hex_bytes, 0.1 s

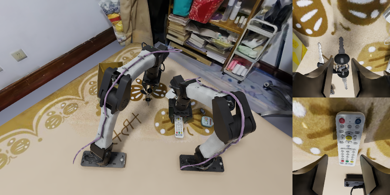R 177 792 388, -1 100 4, 100 1 -6, 61. L 30 725 539, -1 99 17, 98 5 -20, 34. Camera 846, 1 83 55, 100 -1 0

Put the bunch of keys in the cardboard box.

95E76B80D7BF8A794349C84B6B27B081684D770FFF
